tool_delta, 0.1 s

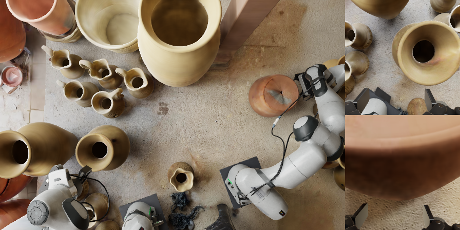R 748 1549 227, -33 94 -11, -33 0 95, 89. L -384 1054 -236, 1 100 5, 51 -5 86, 90. Camera 1612, -1 100 4, 100 1 0

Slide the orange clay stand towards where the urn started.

R521505506502500496501 L500500500500500500501
